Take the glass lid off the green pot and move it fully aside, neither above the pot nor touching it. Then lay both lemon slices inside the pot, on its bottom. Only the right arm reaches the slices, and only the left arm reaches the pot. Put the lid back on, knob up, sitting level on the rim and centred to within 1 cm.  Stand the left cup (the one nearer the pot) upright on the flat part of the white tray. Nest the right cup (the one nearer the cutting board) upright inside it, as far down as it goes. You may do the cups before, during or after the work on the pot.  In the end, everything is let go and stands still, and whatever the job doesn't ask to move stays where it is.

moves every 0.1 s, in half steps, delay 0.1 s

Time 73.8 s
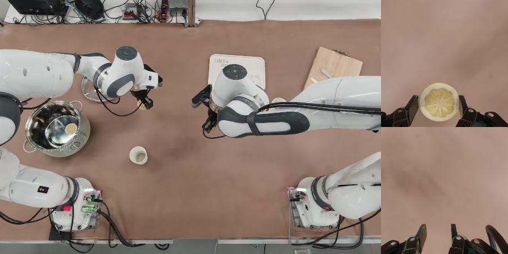C569 R520726333488598487565517574036e615600285 L443741370496600498571501430059e386602298

R408514488 L420456488504510492490
R408516488 L418456488504510492490
R408518488 L416456490504510492490
R408518490 L414454490504510492490
R408518490 L414454490504510492490
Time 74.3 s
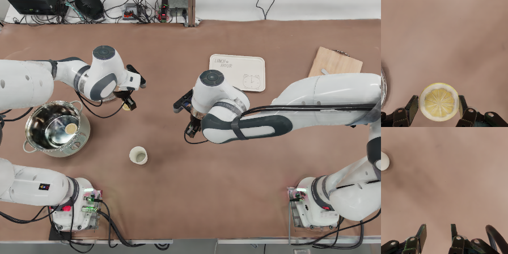C569 R504726328488598487565517574036e607604291 L426737367496600498565501424059e382598287

R406520490 L416454490504510492490
R406520490 L416456488502510492490
R404520490 L416456488502510492490
R404520490 L416460488502510490490
R404522492 L418460488504510490490
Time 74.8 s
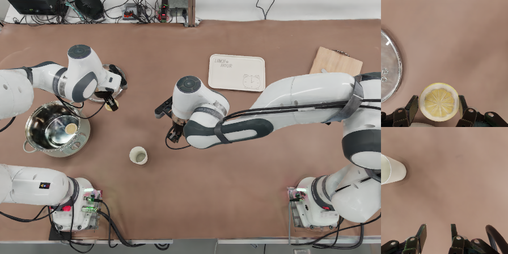C569 R487727322488598487564518574036e597610296 L408732364496600498560501420059e378596276

R404522492 L418464488504510490490
R404522494 L418466488504510492490
R404522496 L418468490504510492490
R402524496 L418470490504510492490
R402524496 L416474492504512492490
